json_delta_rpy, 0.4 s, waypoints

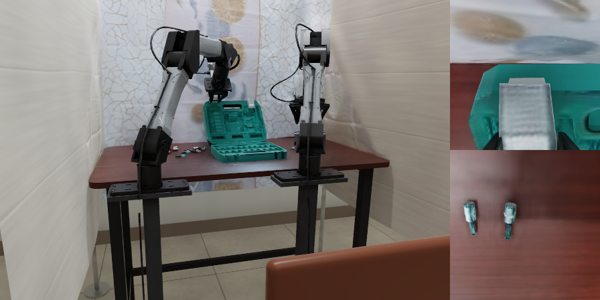R 349 -404 120, 0 1 -100, 0 -100 -1, 97. L 482 -50 200, 69 2 -73, 2 -100 -1, 30. Camera -862 240 291, 95 -24 -21, -24 -97 0

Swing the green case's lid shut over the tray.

{"right": {"rotation": {"roll": 0.1, "pitch": 0.0, "yaw": 0.0}, "grip": 1.00}, "left": {"position": {"x": -70.4, "y": -3.0, "z": 30.1}, "rotation": {"roll": -0.4, "pitch": -0.1, "yaw": 0.1}, "grip": 0.16}}
